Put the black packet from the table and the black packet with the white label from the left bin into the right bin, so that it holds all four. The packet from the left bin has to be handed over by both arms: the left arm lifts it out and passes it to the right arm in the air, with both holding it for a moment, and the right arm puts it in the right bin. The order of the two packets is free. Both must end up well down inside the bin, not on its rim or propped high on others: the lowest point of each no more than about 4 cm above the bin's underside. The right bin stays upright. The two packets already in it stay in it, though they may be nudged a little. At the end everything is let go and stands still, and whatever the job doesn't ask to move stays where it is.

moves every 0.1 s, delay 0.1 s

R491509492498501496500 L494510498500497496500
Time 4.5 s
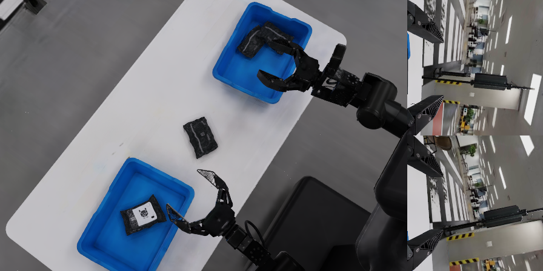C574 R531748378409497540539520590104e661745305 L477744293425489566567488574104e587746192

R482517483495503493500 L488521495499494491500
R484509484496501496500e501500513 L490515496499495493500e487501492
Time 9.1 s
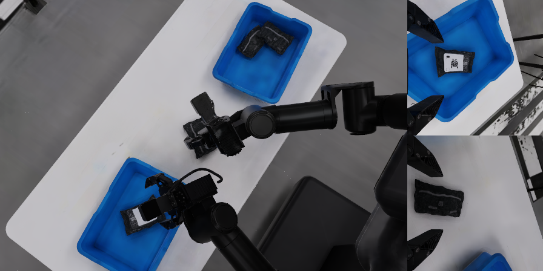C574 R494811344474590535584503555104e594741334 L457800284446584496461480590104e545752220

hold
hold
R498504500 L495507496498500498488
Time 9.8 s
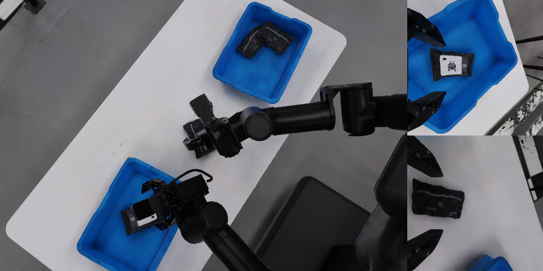C574 R493815343474590535584503554104e592740333 L454806282452587492461487591093e540750222

R498509502 L492516495493501495500
R499509500 L495516497495501495500
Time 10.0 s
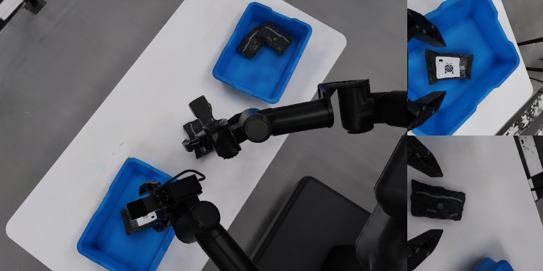C574 R492816343474590535584503554104e591739334 L452810280455588488461493592092e535748222

R498509499 L496515498496501495500
R498508499 L497515499497500497500
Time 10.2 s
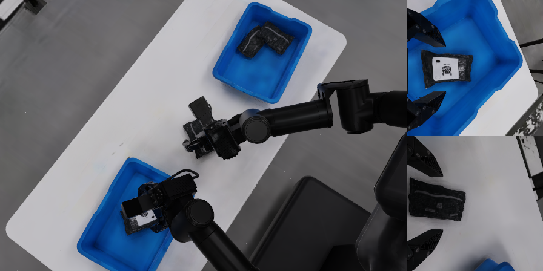C574 R492818343474590536584503555104e590739334 L451813279458589485461497592092e532747224

R499508499e495495505 L497514501e489495500
R499508499e495495506 L499514501e491496497
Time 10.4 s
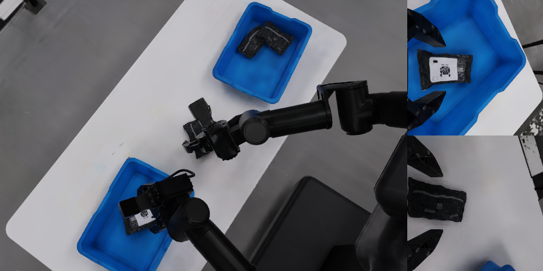C574 R492820343474590535584503554104e590739334 L450816279460590484460499592092e530746225

R499507503 L497512497
R500505501 L500508500
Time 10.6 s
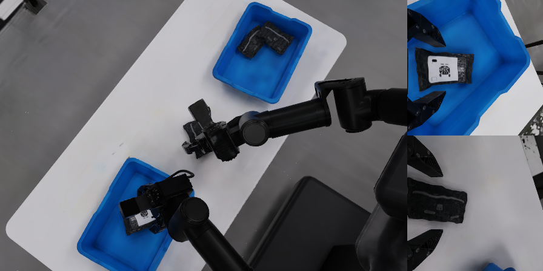C574 R492822343474590536584503555104e589738335 L450819279460590483461499592092e529745224

R499503499 L500506500
R498503499 L500506502
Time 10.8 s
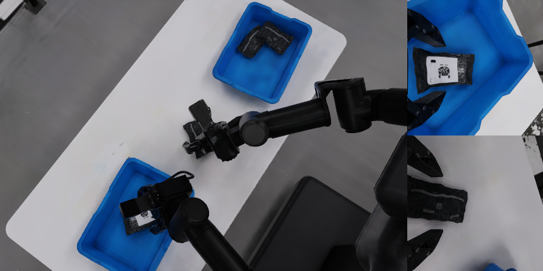C574 R492823343474590536584503555104e588737335 L450820279460590483461500592092e529745225

R499504499 L501508502e494497498
R499503500e497496505 L501505502e493497496
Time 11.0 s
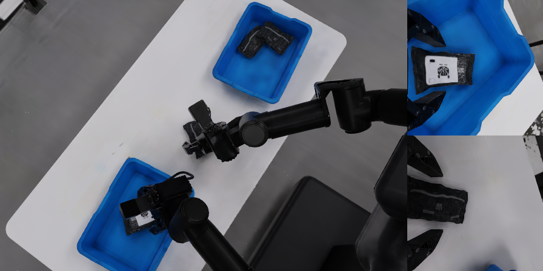C574 R492824343474590536584503555104e588737334 L450822279460590483460499592092e528745225

R499501499499499500488e497495507 L498500499499501501490
R499499503501499500488 L499499501500501500490
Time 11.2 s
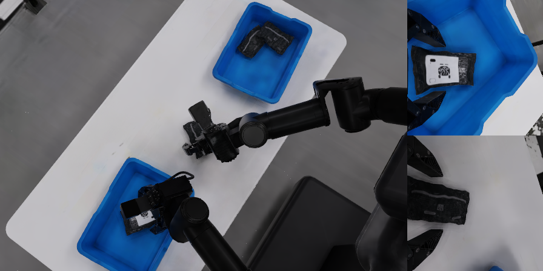C574 R492824342474590535584503554104e587737335 L450822279460590483461500592091e527744224

R500497501500499500476 L500499500500500500482
R500495499500499500482 L500499501500500500487
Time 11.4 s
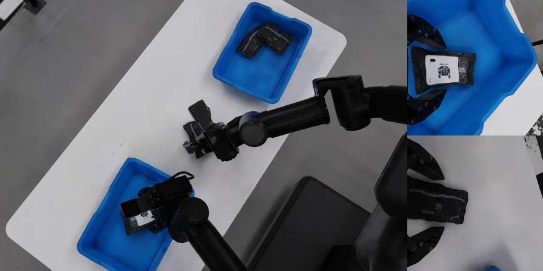C574 R492824343474590535583503555093e587736336 L450822279460590483461500592083e527744224

R499495500500500500460 L500499501500500500460
R499496500500500500460 L500498501500500500460e495497495
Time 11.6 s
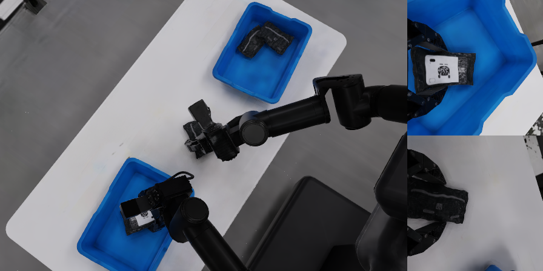C574 R492823343474590535583502555077e588736336 L450822279460590483461500592070e526744224

R499497500500500501460 L500499501500500500460e494497495
R500499499500500500460e498496507 L500499499500501500460
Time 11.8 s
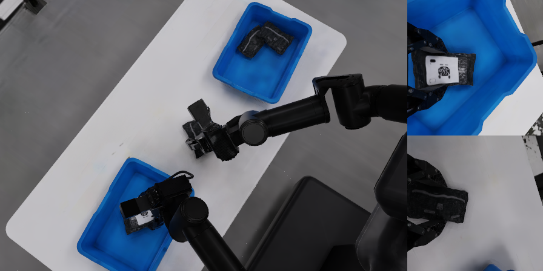C574 R492822343474590535583503555068e587736337 L450822279460590483461500592063e526743223

R501501499500500500460e498495506 L500500500500501500460
R499499502501499500460 L500500499500500500460
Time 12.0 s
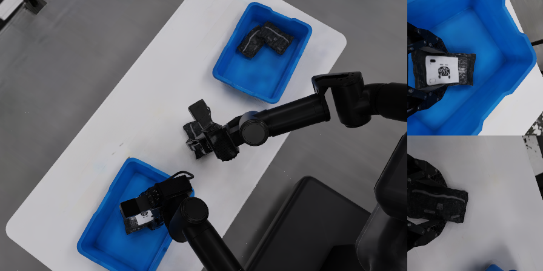C574 R492822342474590535584503555068e587735338 L450822279460590484461499592063e525743223

hold
hold
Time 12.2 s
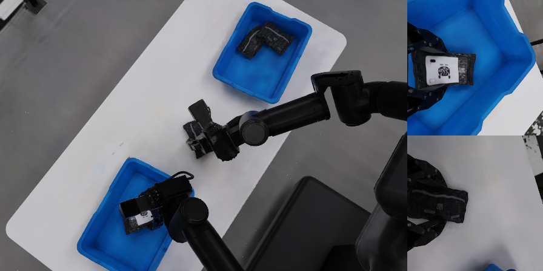C574 R492822343474590535583503555068e587735338 L450822279460590484461499592063e525743223

hold
hold
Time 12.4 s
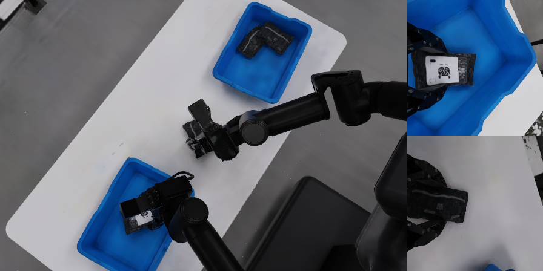C574 R492822343474590535583503555068e587735338 L450822279460590484461500592063e525743223

hold
hold
hold
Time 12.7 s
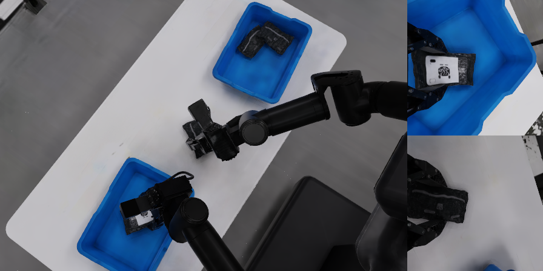C574 R492822343474590535583503555068e587735339 L450822279460590484461499592063e525743222

R505488506 L501485501499504501490
R510475513 L502471503499507501490
R516466522500496501490 L505463510500513502490
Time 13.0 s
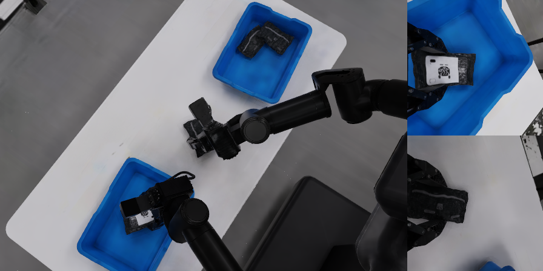C574 R493819344474590535583502555068e589735341 L450818279459590484464500593063e525743220

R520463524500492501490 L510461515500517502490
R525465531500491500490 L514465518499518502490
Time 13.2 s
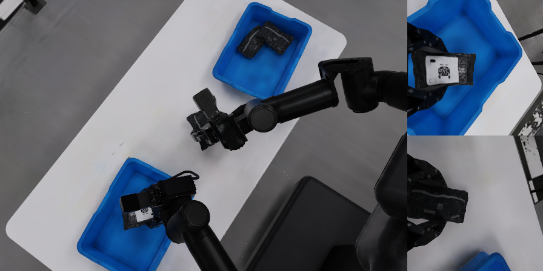C574 R497812349473590534581503559068e595733349 L452810281457589488474500597064e523742217

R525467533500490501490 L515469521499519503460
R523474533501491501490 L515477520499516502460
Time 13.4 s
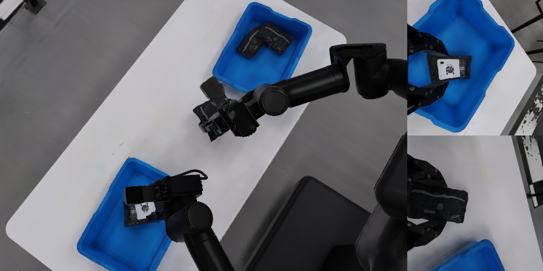C574 R503806355471590531576503564068e602731357 L455803285455589493487501599046e522742214

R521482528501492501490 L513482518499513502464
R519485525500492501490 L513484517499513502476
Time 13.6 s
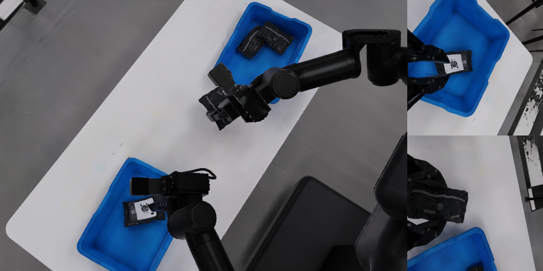C574 R508801361468590530572503569068e608727363 L458799289453588498498501600018e521741213

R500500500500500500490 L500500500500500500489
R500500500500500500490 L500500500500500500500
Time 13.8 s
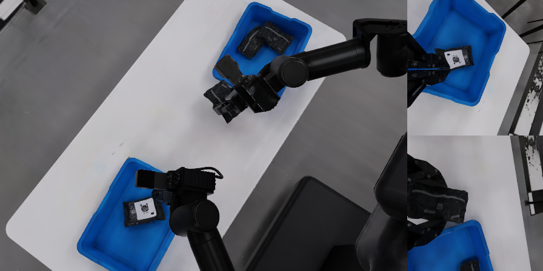C574 R510799366467590529570503572068e612725366 L460797291452588500503502600000e521740212

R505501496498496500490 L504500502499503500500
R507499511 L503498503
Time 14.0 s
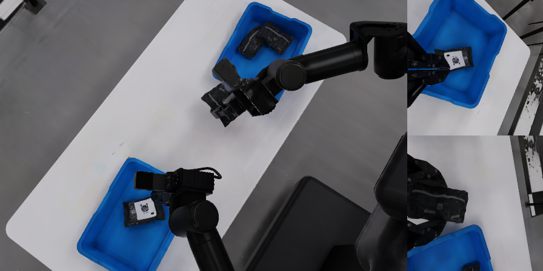C574 R510800364466590527569504573068e611725366 L460797291452588500504502600000e521741212

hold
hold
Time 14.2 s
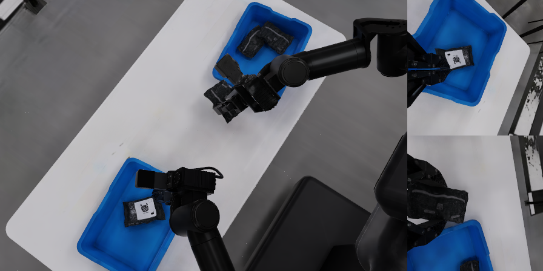C574 R511800365466590527569503573068e613725367 L460797292452588500504502600000e521740212

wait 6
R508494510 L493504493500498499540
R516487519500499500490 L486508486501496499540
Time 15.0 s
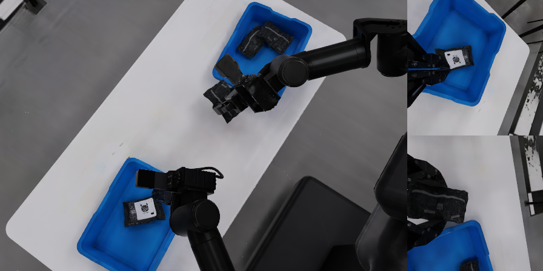C574 R511799365466590527568504573067e613724367 L460797291452588500505502600004e520740212

R521488528501497500490 L486511486501495499540
R521492528501494500490 L491514489500495499540
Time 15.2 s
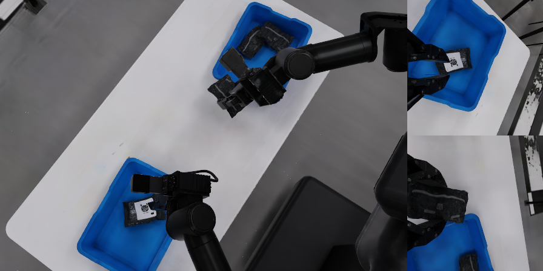C574 R515797370466590527567503574067e617722370 L457798289453588500502501600033e520740211

R520494527500494500490 L495515492500495498540
R520496528500494500490 L497515495501496498540
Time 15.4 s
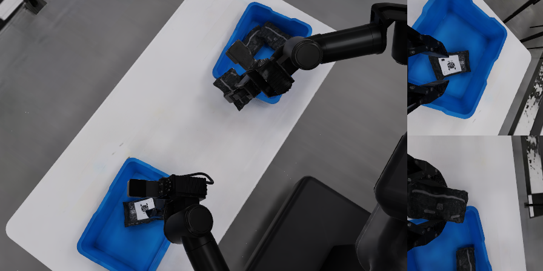C574 R520796375465590525563503577067e622718373 L455801286453588498498502600058e520740211

R521499529501494500490 L497515496501496499527
R521500530501495500490 L498514496501496499514
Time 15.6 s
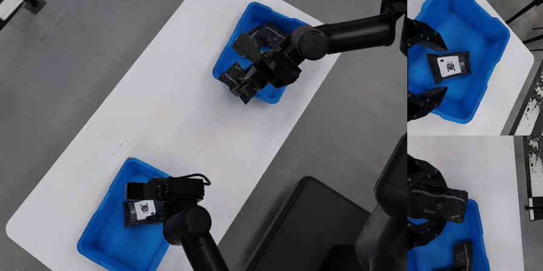C574 R524795380463590523559504580067e626715375 L454804285454589497496501600083e520740211

R521502529501494500490 L499514497501496498505
R522505530501494500490 L499514497501495498500
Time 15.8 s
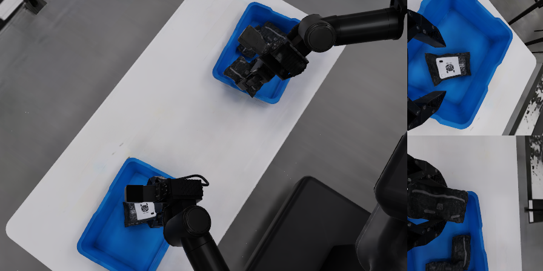C574 R528796385462590521555504583067e630712377 L454806285454589496493501600092e521741212

R522507528500495499490 L499513498501495499500
R522510527500494499490 L500514499500497499500
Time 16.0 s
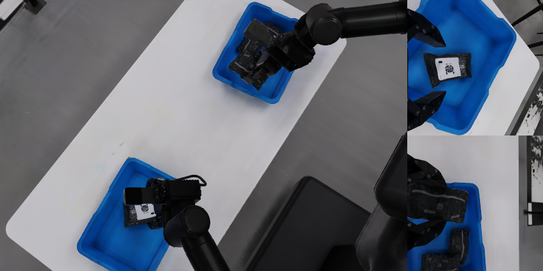C574 R532797391461590520551504586067e633709378 L453809284455589495490500599092e521741213

R522511528501493500490e513495501 L500515499500498499500
R521511524501495499490e510498500 L500512499
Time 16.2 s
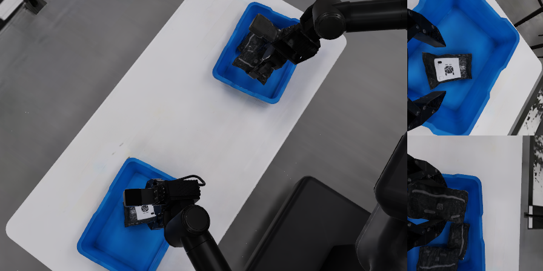C574 R536799396459590518546503589067e635708378 L453812283456589494488500599092e522741214

R519515521500495499490 L500511500
R518518523500492500490 L501513500
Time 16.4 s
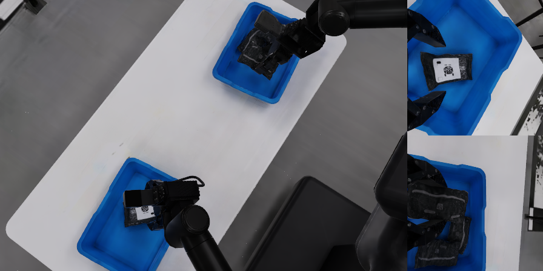C574 R540801401459590516542503591067e637707378 L452814283456589494488500599092e522742214

R517516519500495499490 L502511500
R514517515500496499490 L501510500
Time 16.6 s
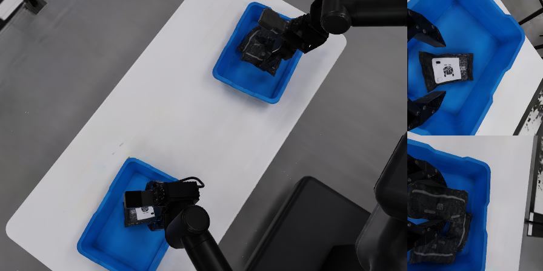C574 R543805405458590514537503593067e638707378 L452816283456589494488500599092e522742214

R510519514500494500490 L501511501
R511518512501495499490 L502510501
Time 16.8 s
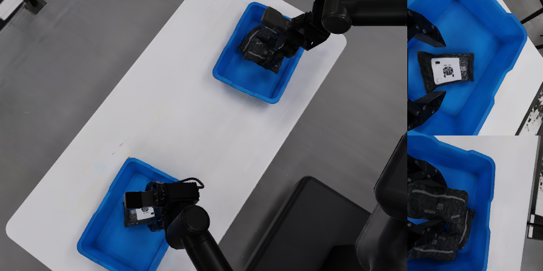C574 R545808408458590512533503594067e638707378 L452818283456589494488500599092e523742215

R507515507 L501508501
R504514504500499500490 L501508501
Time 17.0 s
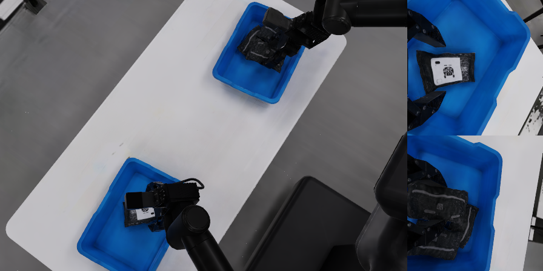C574 R547812410458590511530502595067e638708378 L452820283456589494488500599092e523742215

R505514503 L501507502
R505512503500499500490 L501506502
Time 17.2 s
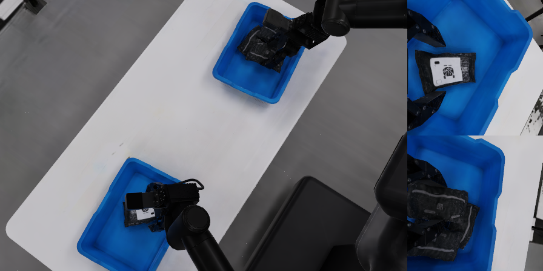C574 R547814411457590511529502596067e637709378 L452821283456589494487501599092e523742216

R503510502 L501503502501499499490
R503510500 L501501501501499499490
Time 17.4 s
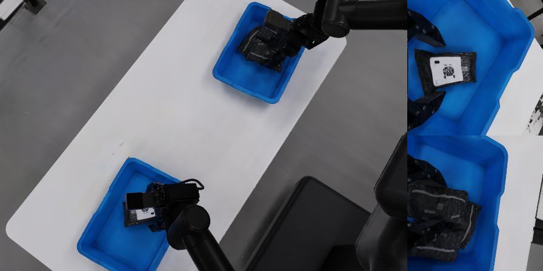C574 R548816411457590511528502596067e637710377 L452822283456590494487500599091e523742216

R502509500 L501500501500500500492
R502509500
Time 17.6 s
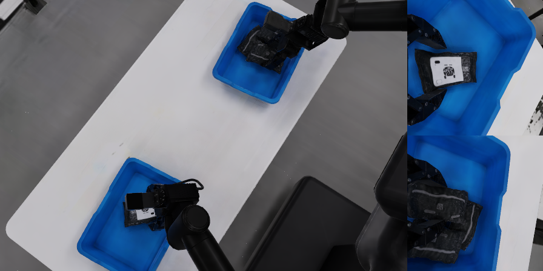C574 R548818411457590511528502596067e636710377 L452822283456590494487500599084e523742216

R502505500499500499521 L501500502500500500490
R502502500499500499521 L501500502501500500490
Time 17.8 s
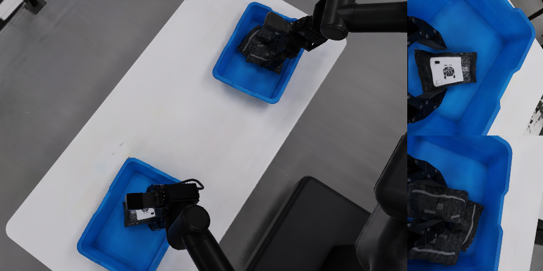C574 R548819411457590510528503596068e636711377 L452822283456590494487501599082e523742216

R501499502500500500518 L500499501500500500460
R500498501501500500507 L500499499500500500460
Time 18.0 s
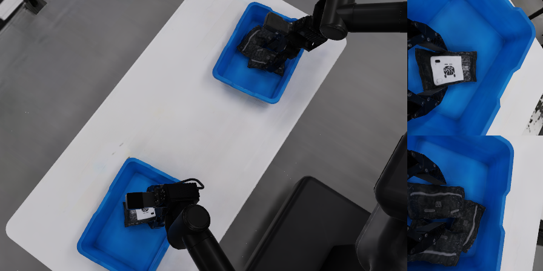C574 R548819411457590510528503596083e636711377 L452822283456590494487500599071e523742216

R501499501 L500499500500500500460
L500500499500500499460
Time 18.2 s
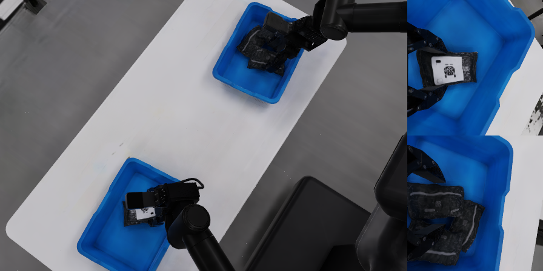C574 R548819411457590510528502596087e636711377 L452822283456590494487500599063e523742216

R502500502 L500500499500500499460
L499500498500500500460
